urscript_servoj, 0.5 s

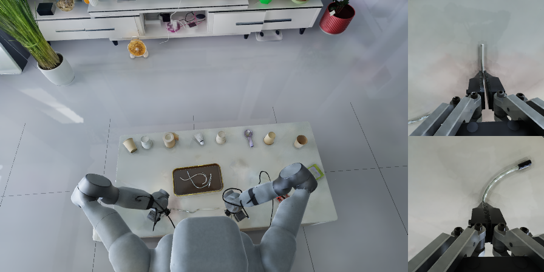R joints 11 56 -109 104 -60 18 -41, 241 -170 11, 0 0 -100, -55 84 0, 3. L joints -13 -49 110 -102 70 -24 32, 255 225 12, -1 0 -100, 57 82 -1, 3. Camera 41 12 1477, 44 -2 -90, -3 -100 1
servoj([0.1890, 0.9790, -1.9020, 1.8176, -1.0540, 0.3157, -0.7100]) # right
rq_move(247) # right
servoj([-0.2261, -0.8615, 1.9252, -1.7859, 1.2215, -0.4165, 0.5566]) # left
rq_move(248) # left

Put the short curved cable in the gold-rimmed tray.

servoj([0.3092, 0.9086, -1.8954, 1.9710, -0.9944, 0.3586, -0.7803]) # right
rq_move(255) # right
servoj([-0.3550, -0.7755, 1.9284, -1.9360, 1.1760, -0.4876, 0.6150]) # left
rq_move(255) # left
